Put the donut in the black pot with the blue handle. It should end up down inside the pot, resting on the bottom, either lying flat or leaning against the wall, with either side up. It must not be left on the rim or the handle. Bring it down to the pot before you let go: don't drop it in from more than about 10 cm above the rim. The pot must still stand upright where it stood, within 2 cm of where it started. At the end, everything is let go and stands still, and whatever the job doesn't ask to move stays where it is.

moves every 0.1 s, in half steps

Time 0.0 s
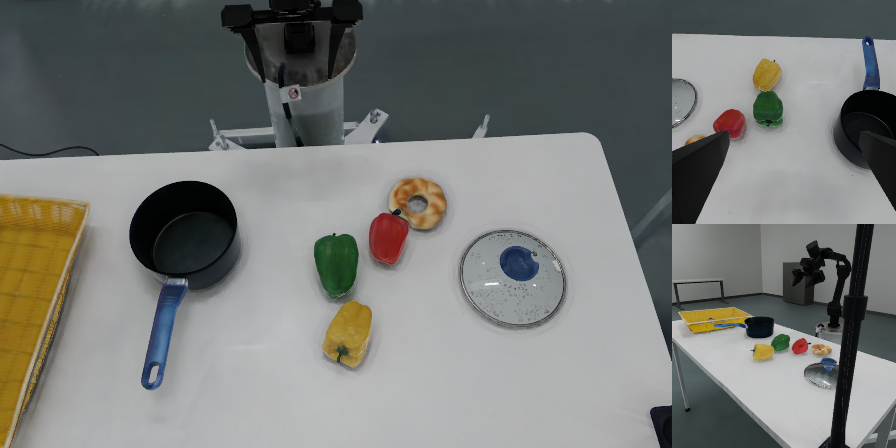C562 R485655389506564424400500492087

R514512498502500501495
R529522496506498501495
R557546492514494502495
R578562491521492503500
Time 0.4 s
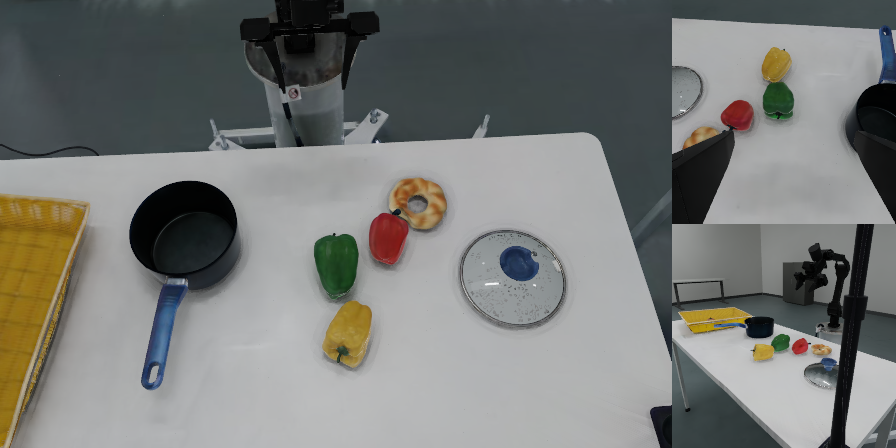C562 R493662388507570428401499489077

R594576490530490506492
R596580489537490507500
R601582489540488508492
R601584489541486507500
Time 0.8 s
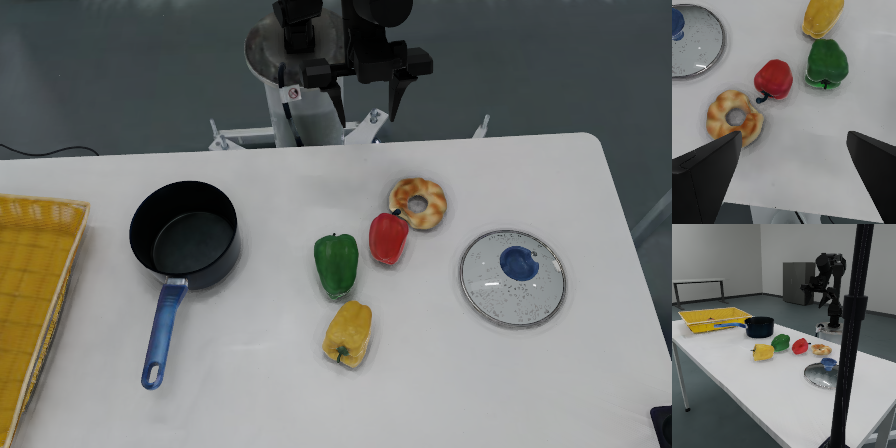C562 R510677386507584446402497482070

R598584490541486507493
R596584491541486507500
R593582492537488507493
R588580492532490507500
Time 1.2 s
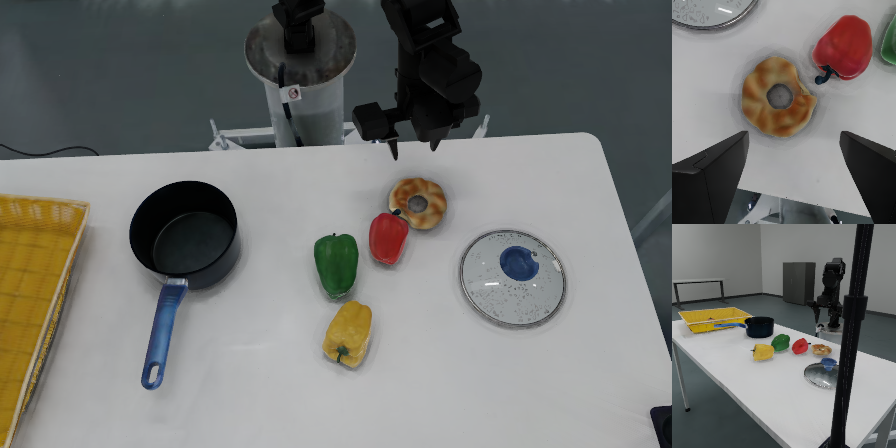C562 R532698384506597475404498471057

R571570492524492505500
R554560493519494502500
R533542496511498501500
R520528496
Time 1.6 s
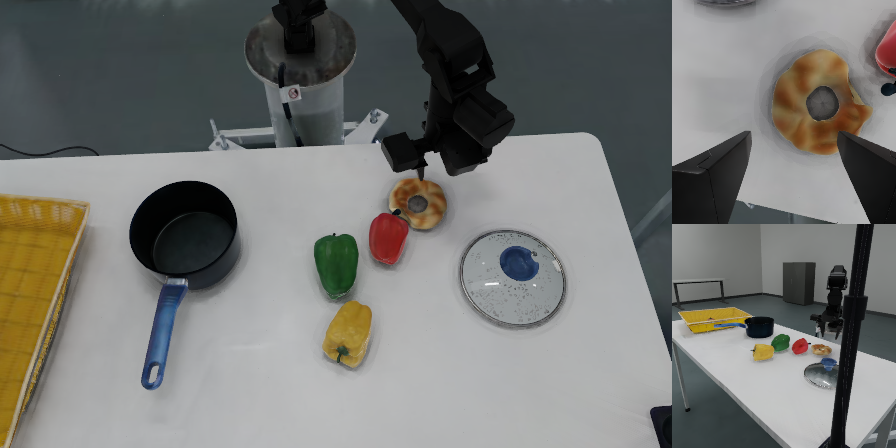C562 R541709383504599487405500468057

R510512498
R504502497
hold
hold
R501510494
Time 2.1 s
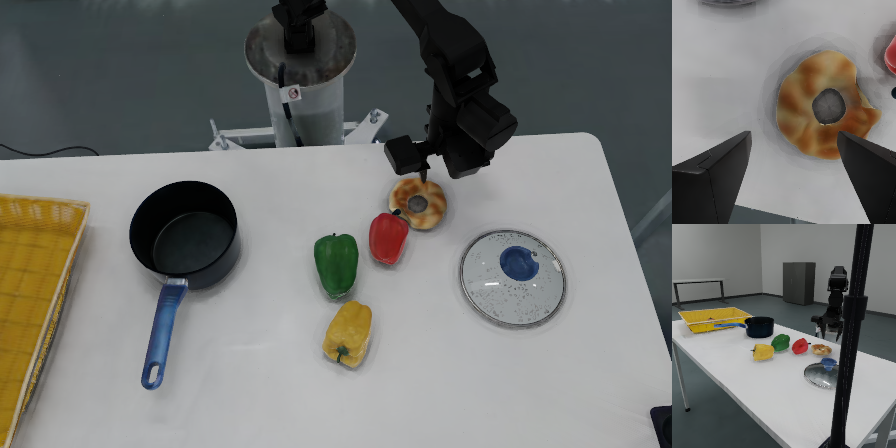C562 R542711383504599487405500468057

R499522488
R500538487
R499548488
R503544490
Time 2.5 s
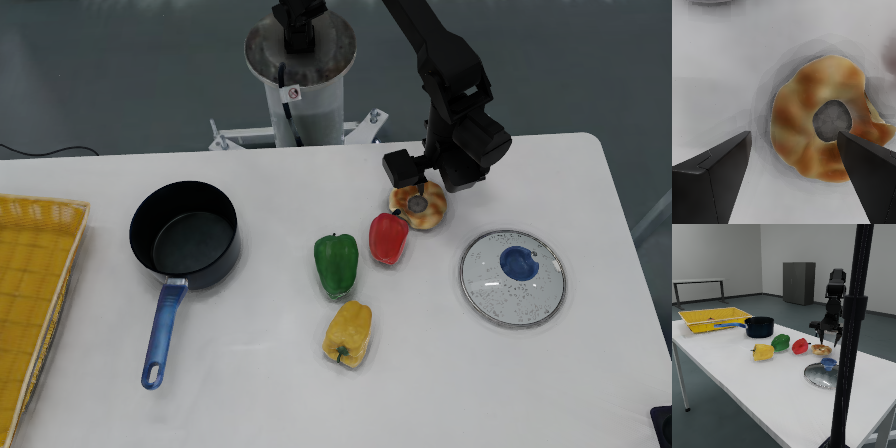C562 R542718381504599487405500469057

R502538492
R503530495
R502526496
R502518496
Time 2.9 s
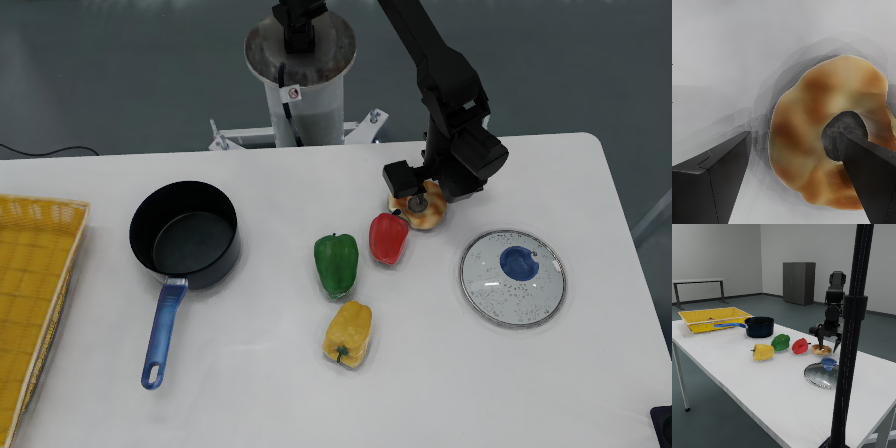C562 R542724380504599487405500468057

R502512496
R501506498500498500460
R500502500500498500460
R500500500500500500460
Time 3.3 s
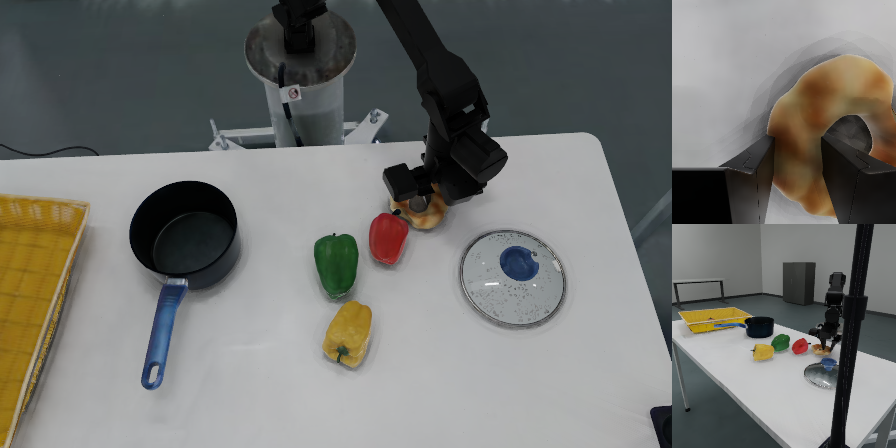C562 R542726380504599487405499468023

R501498498500500500477
R501498498500500500479
R500498500500500500479
R500500500501500498479
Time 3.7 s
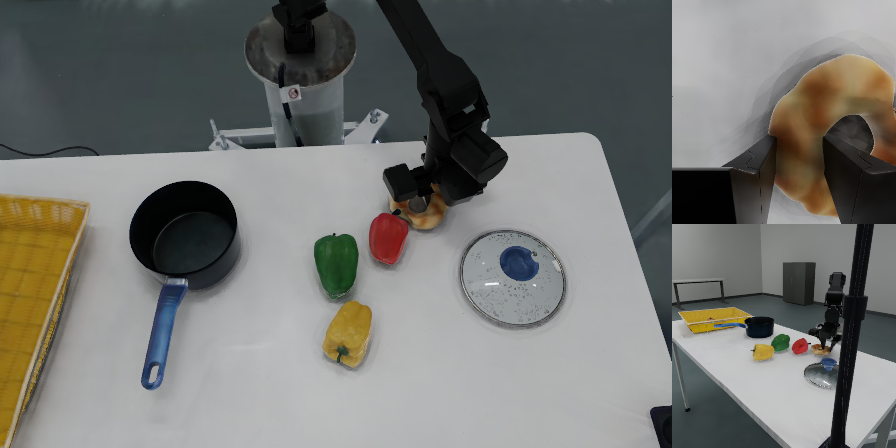C562 R542726380504599487405499468022

hold
hold
hold
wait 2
R507484508
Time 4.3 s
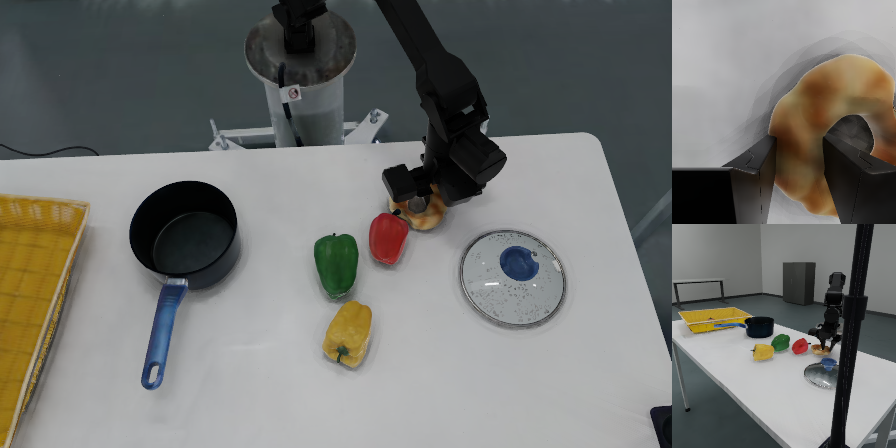C562 R542725380504599488405500468022

R514468518
R512430521499504502490
R507404523
R478386509496510500490
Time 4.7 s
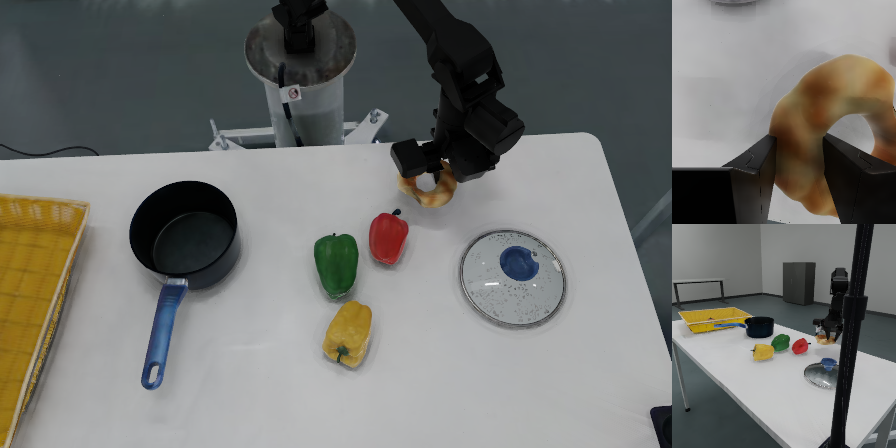C562 R544711383503599487405499469022

R452386499496514500490
R422402482494518499490
R403418475494520499490
R386444469494522499490
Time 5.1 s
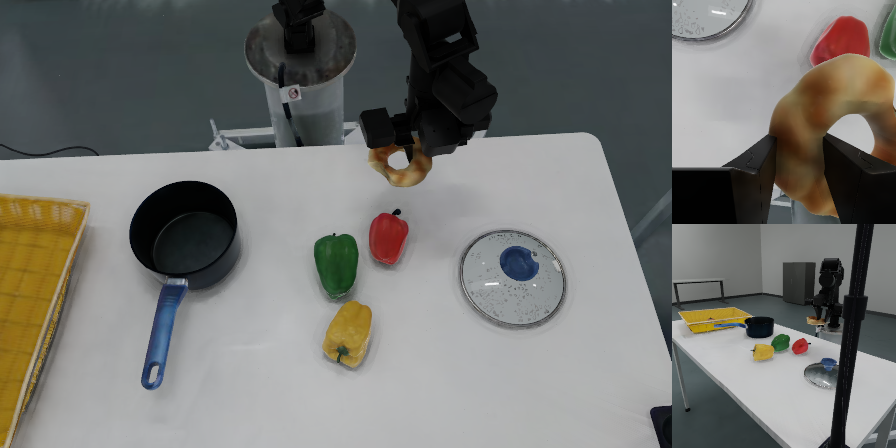C562 R528692379502598482402499482022

R379458466493522501490
R377476465493522501490
R375484464491524500490
R374494466491524500490
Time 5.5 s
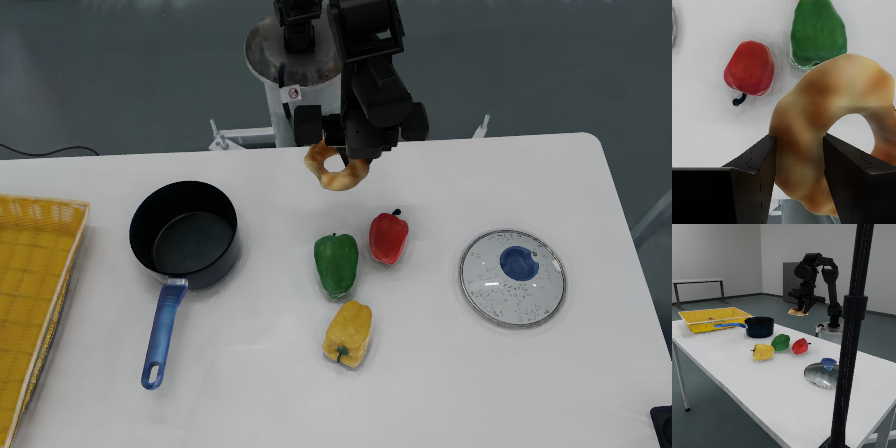C562 R503686372499597477400498498022

R372498467491524500490
R373506468494524499490
R374510466494524499490
R374514466494522499490
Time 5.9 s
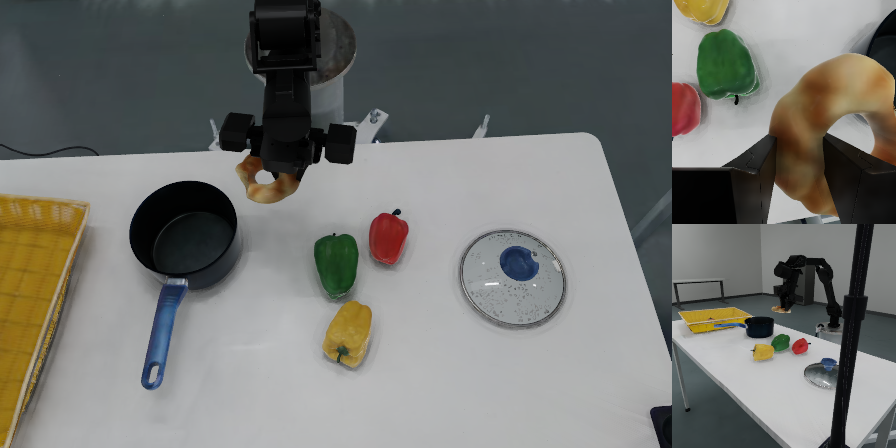C562 R477687366495596472401499515022

R373520468493520501490
R379522470493518501490
R383522470494516499490
R400520476496514498490
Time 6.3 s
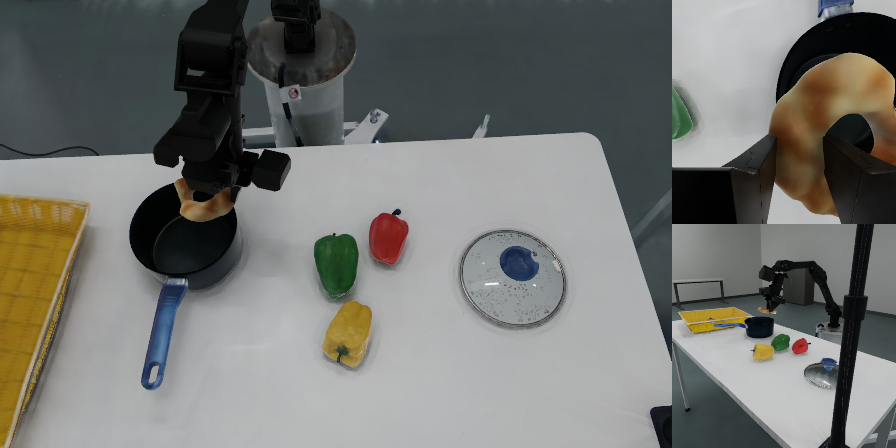C562 R456691361492595469403500526022

R418518481498510499490
R446514487
R462512491498502499490
R484504497
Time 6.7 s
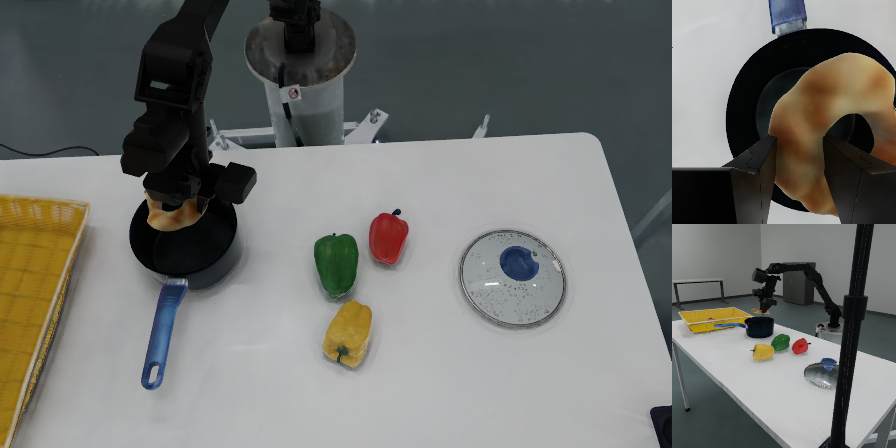C562 R443695358491594468405501530022

R494502499
hold
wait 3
R498512495502500501490
R494522488
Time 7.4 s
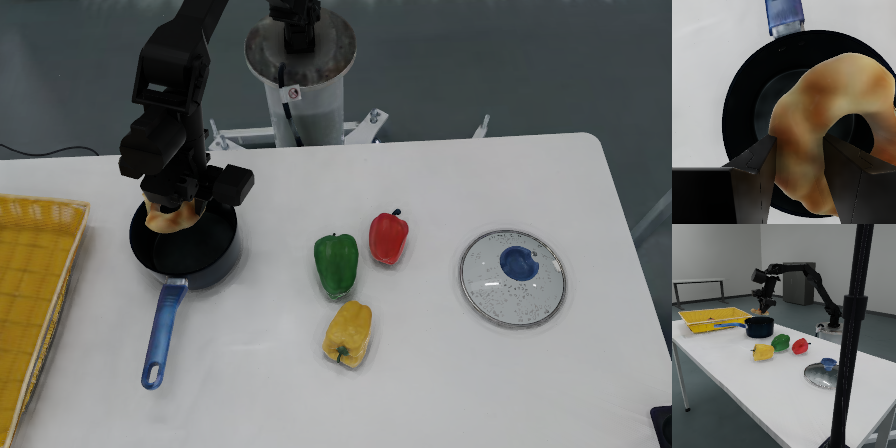C562 R442696357491594469405501530022

R494544484507500499490
R495560482511502496490
R496564485511500496490
R497564492511500496490
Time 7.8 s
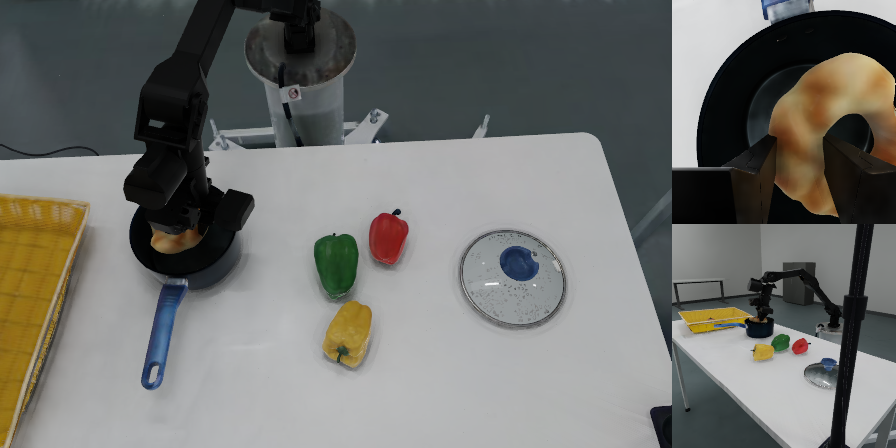C562 R441708355493597475405501530022

R497554496511500496490
R498550499510500498490
R500540500505500498490
R500534500504500497490
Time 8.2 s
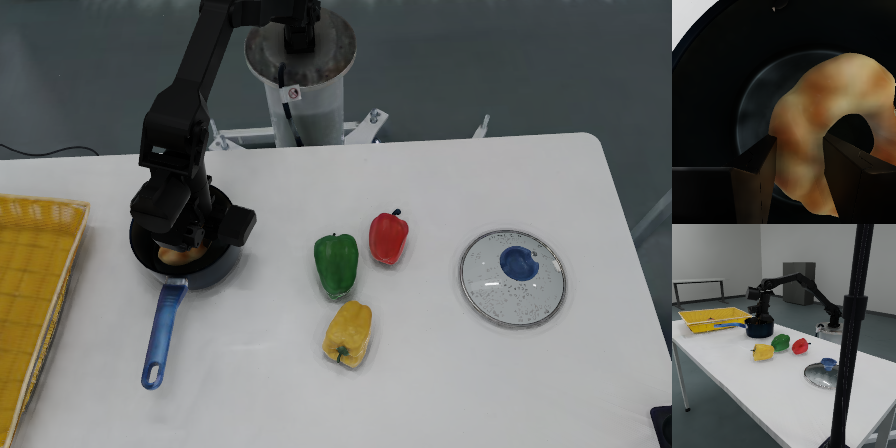C562 R441717355494598480405501530021

R501522498
R500516500
R500508500
hold
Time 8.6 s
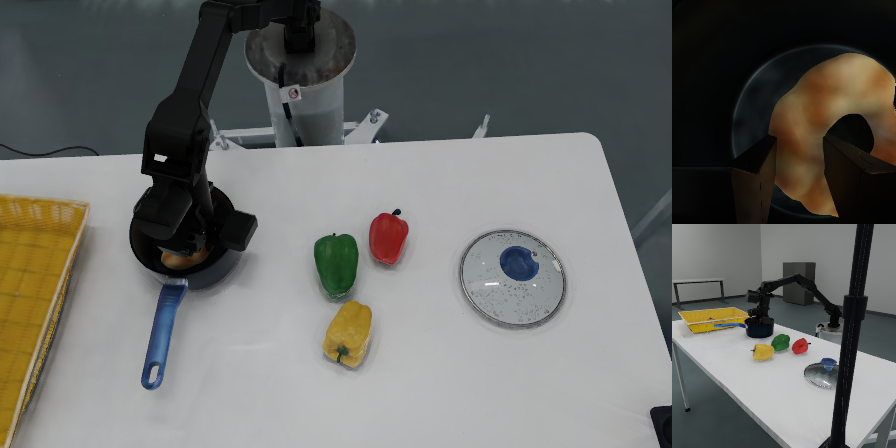C562 R441720355495598481405501530021

hold
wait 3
R500500500502500501525
R500498500502500501525
R500500500500500500523
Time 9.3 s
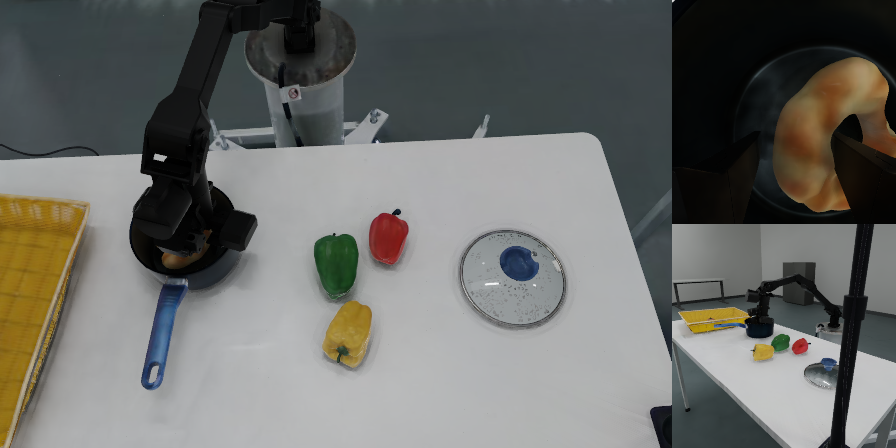C562 R441720355495598481405501530046

hold
hold
hold
hold
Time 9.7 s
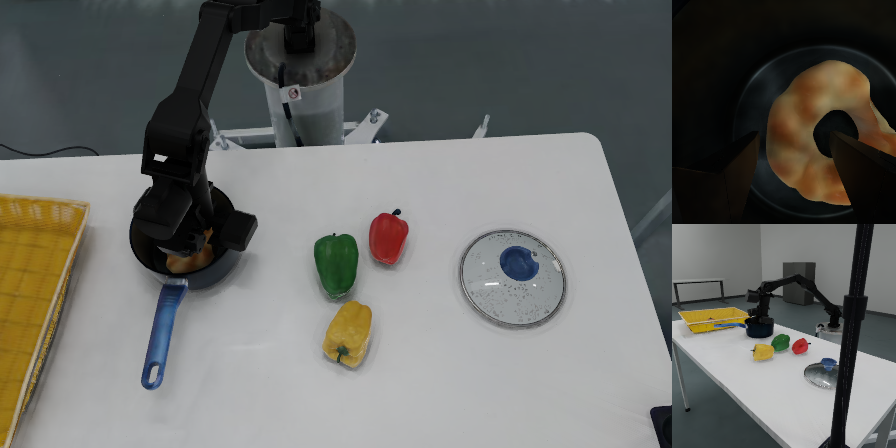C562 R441720355495598481405501530046

R500488500
R500478500497500501500
R498458499495502502500
R500444500492500503500
